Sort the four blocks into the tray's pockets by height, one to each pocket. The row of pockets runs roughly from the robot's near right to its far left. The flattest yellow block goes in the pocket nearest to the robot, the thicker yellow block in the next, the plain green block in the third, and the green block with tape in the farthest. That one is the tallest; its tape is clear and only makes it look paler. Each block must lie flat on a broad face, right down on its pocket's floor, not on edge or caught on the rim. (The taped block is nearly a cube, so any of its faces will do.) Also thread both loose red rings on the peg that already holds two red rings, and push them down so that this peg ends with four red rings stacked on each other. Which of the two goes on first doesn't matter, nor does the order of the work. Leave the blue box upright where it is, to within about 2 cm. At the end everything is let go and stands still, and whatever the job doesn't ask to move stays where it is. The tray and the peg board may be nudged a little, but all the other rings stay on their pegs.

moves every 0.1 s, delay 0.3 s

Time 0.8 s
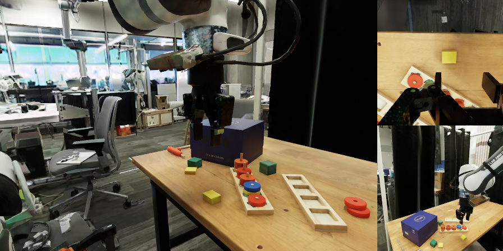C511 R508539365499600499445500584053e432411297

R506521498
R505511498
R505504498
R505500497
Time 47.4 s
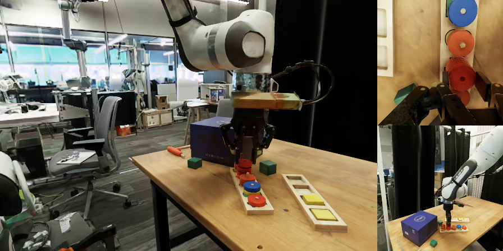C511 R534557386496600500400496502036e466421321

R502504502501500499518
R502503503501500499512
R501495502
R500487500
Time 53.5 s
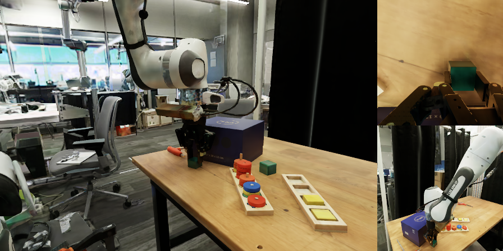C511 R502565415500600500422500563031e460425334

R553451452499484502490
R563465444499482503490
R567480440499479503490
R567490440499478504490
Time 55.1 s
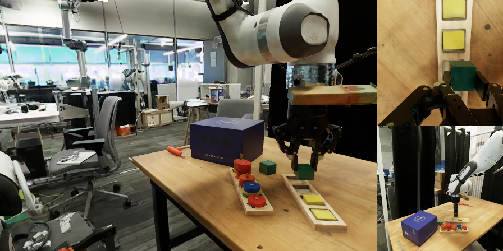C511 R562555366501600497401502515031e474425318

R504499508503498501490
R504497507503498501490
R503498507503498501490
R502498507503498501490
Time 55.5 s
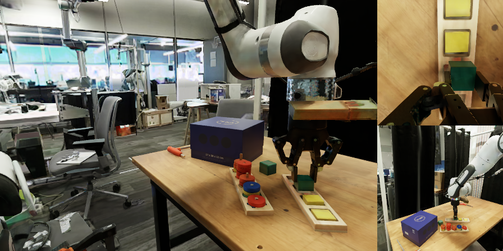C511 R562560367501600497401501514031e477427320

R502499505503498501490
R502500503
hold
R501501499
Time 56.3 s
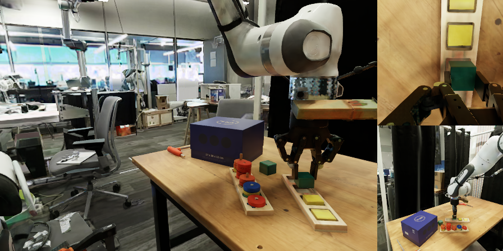C511 R563559368500600500401500512031e478427320

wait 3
R501502500
R502504500
R502505500
R502506501
R502506501
R502505501
R502505501
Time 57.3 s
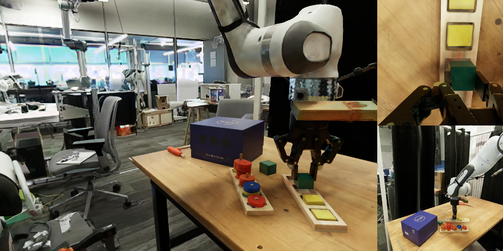C511 R563560369500600500401500512031e478428320

R502505500
R502505500
R502505500
R501505500
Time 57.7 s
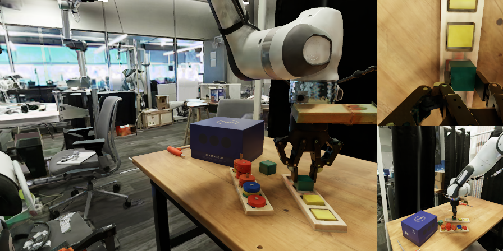C511 R563561369500600500401500512031e479428320

R501505500
R501504500
R501503500
R501502500
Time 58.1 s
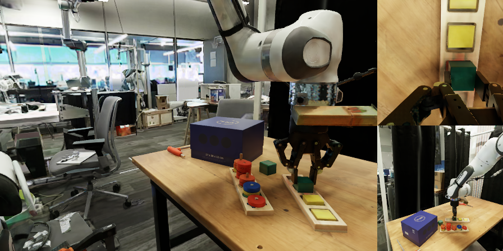C511 R563562369500600500401500512031e479429321

R502502500
R501502500
hold
hold
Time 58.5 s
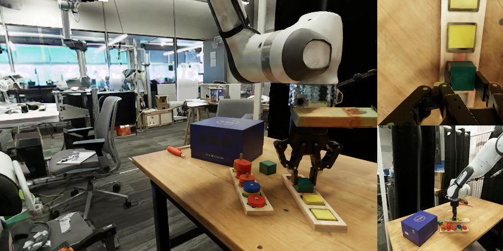C511 R563563369500600500401500512031e479429321

hold
hold
hold
R500502500
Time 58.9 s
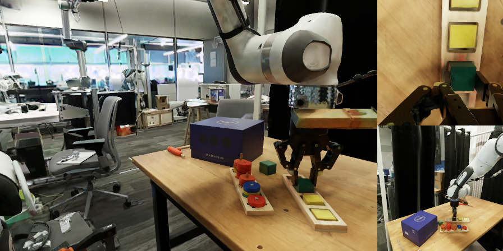C511 R563563369500600500401500512031e480429321

R500504500
R500504500499500500522
R500503500499500500522
R500502500499500500522
R501500500500500500516
R500492500500500500508
R498484499
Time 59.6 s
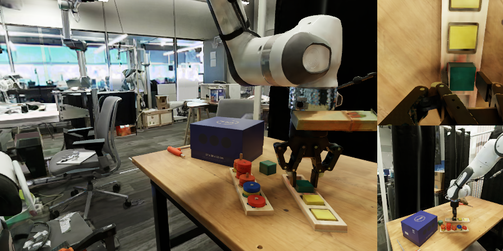C511 R563564369500600500401500512041e480429321

R496468506499494500500
R492453513499488500500
R484451535499476501500
R477455553498467501500
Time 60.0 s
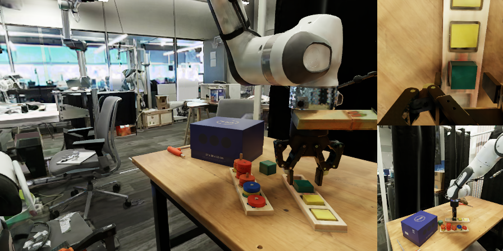C511 R564563369500600501401500512053e480429321

R473472563497463501500
R473487564497464501500
R478502551496471501500
R486512539496478501500
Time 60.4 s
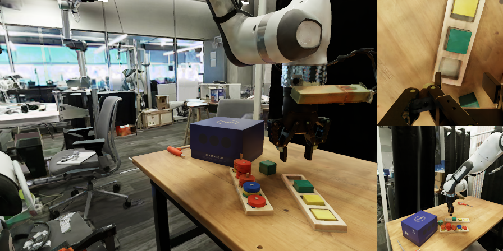C511 R562553378501600503400501494053e476427320

R495517520496486501500
R500518508496491501500
R503512500497495501500
R503505498497496500500
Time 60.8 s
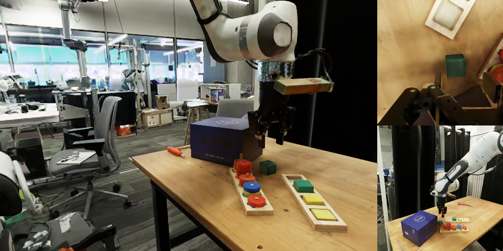C511 R554550398501600503407502464053e475428325

R502500498498497500500
R502498498498498500500
R502498497498498500500
R501498497497498500500
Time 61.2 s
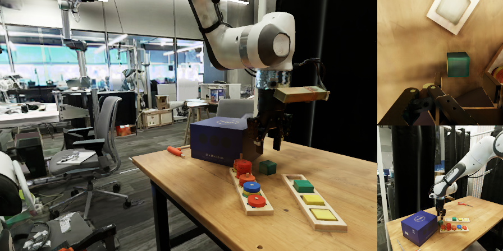C511 R554555400500600502409500459053e478431328

R500499496497498500500
R499500497
hold
hold
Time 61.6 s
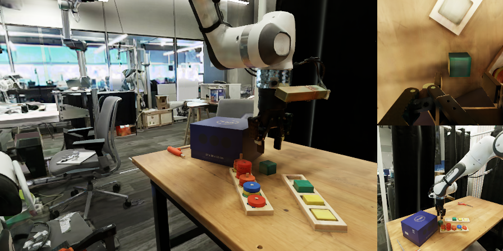C511 R554554400500600501409501458053e478431328

hold
hold
hold
hold
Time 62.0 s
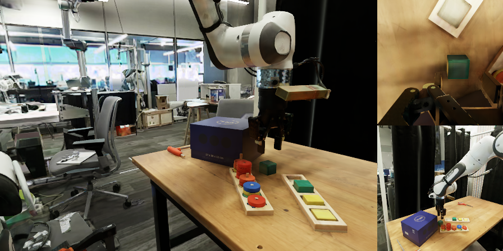C511 R554554399500600500410500457053e478431328

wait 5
R500507500
R499515500
R499523501
R500528502
R502525503
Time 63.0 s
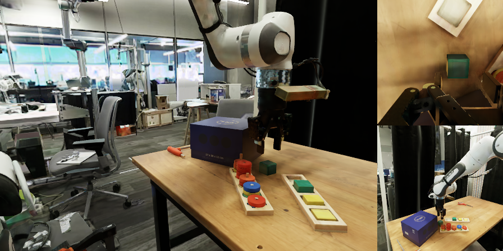C511 R554555400500600499410499456053e479432328

R504520504
R504513504502501498500
R505508504502501498500
R504504504502501498500
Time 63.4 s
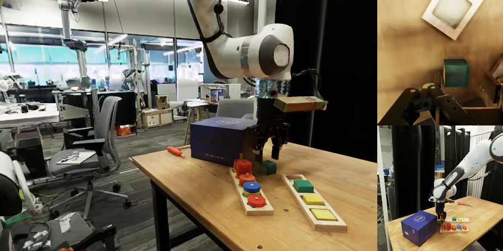C511 R553561399498600498410497456053e480434330

R504502504502501497500
R504501504502501497500
R504501504502501497500
R503502503502501498500
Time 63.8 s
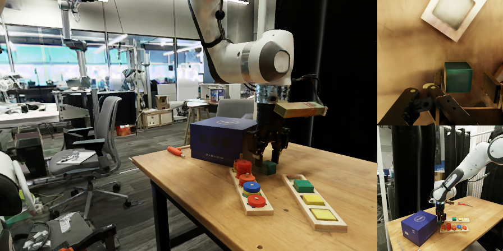C511 R553564399498600498410497456053e482435330

R503502503502501498500
R502502502502501498460
R501502501501501499460
R499501499501501500460
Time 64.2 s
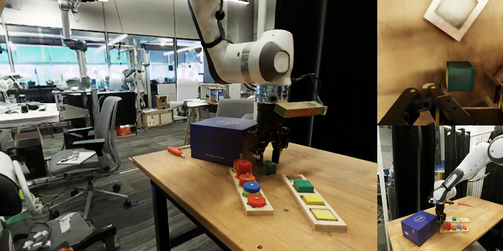C511 R553564400499600499410498456053e482435331

R498500498500501500460
R498500498500500500466
R498500498500500500467
R497491497500500500467
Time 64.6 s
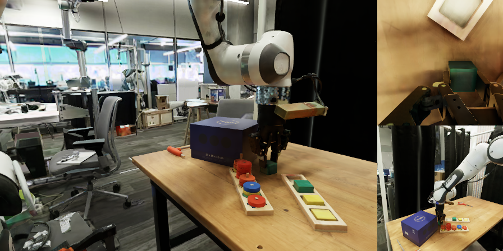C511 R554565400500600500410500456033e482436331

R496483496
R502471486500511500490
R509460476500521500490
R518464460500534501490
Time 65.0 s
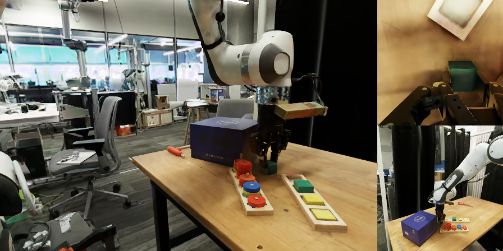C511 R554564400500600500410500457032e482435330

R522472449500542502490
R519488450500539503490
R514501456500533504490
R504508473501521504490
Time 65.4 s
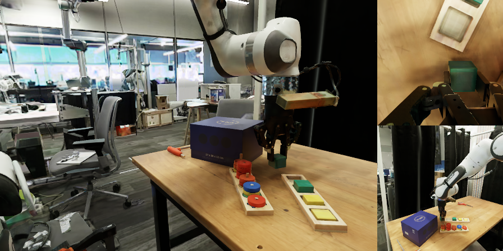C511 R558558396503600500404503472032e480433328

R498510488501512504490
R496507500502506503490
R497504505502503502490
R498501506502502502490
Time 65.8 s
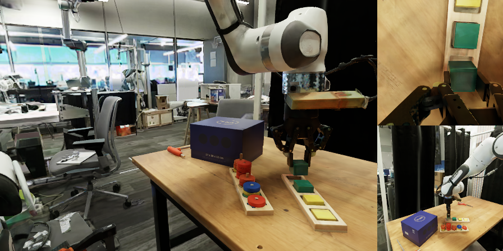C511 R566557380502600498400502509032e480431325

R498500506502501502490
R498499506502501502490
R498499506502501502490
R499499505
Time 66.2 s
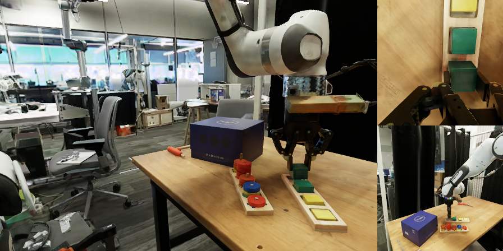C511 R565559380501600498401501512032e480431325

R500499504
R501499503
R501499501
hold
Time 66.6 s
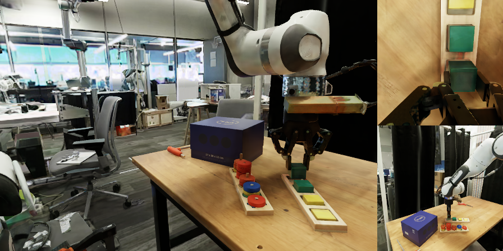C511 R564559381500600499401500513032e480431325

hold
hold
hold
hold
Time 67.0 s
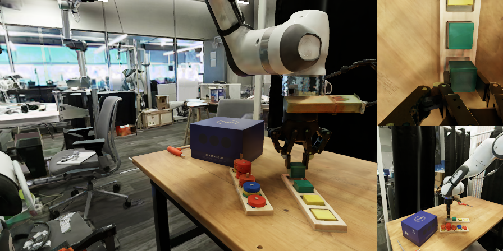C511 R565559381500600500401500513032e480431325

hold
hold
hold
hold
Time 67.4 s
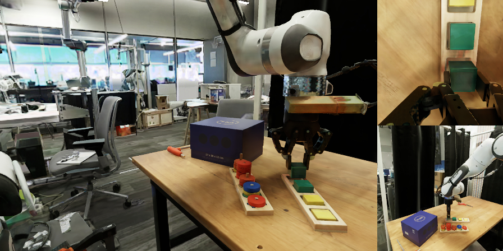C511 R565559381500600500401500513032e480431325

R500503500
R501505500
R501506501
R501506501
R502505501
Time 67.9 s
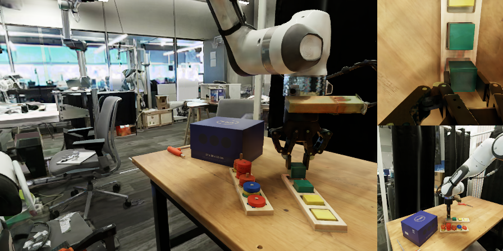C511 R565559381499600499401499513032e481431325

R502504501
R502504501
R502504501
R502505501
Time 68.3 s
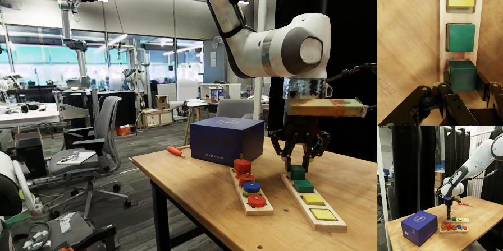C511 R564560381499600499401499513032e481432325

R502505501
R503505501
R503505502
R503505501
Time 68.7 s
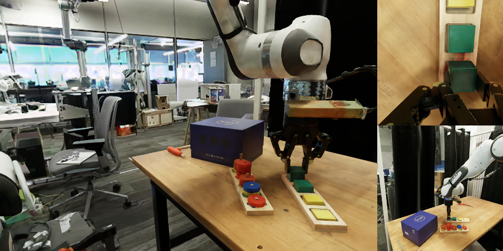C511 R564561381498600499401498513032e482432325

R503505501
R503504501
R503503502
R503502502
R503501502
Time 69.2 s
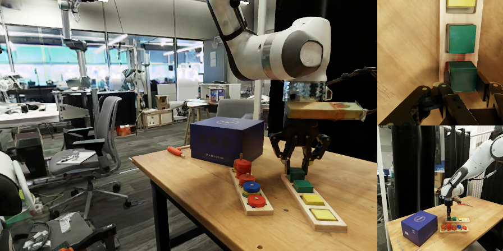C511 R564562381498600499401498513032e482433326

R502501501
hold
hold
hold
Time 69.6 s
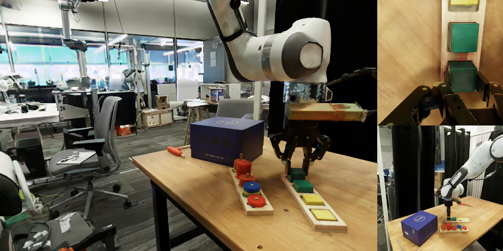C511 R565563381499600499401499513032e482433326

hold
hold
hold
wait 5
R500501499
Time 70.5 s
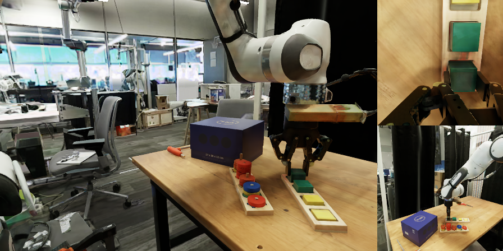C511 R565563381499600500401499513032e482433326

R500503499
R500503499500500499521
R500503500500500499521
R500502500500500500521
R500501500500500500515
R499492499500500500507
R498484498
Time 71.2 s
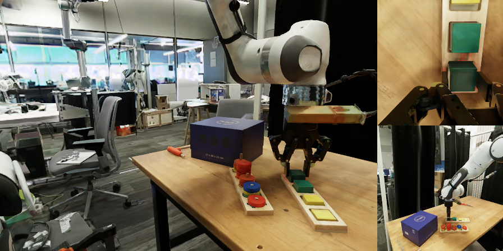C511 R565564381500600500401500513042e482433326

R496466497
R494449495
R487441491
R481439488
